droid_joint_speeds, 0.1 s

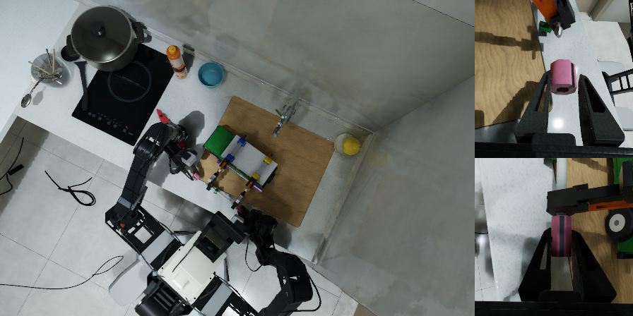R joints 47 101 -37 -40 7 -66, 263 -3 57, 22 74 -63, 92 6 39, 18. L joints 11 103 -55 45 -62 112, 245 232 59, -13 -88 -46, -96 1 26, 24. Camera 237 8 1458, 12 10 -99, 65 -76 1

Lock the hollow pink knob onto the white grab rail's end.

[0.00, 0.00, 0.00, 0.00, 0.00, 0.00, 1.00, -0.02, 0.23, 0.07, 0.05, -0.51, -0.02, 1.00]
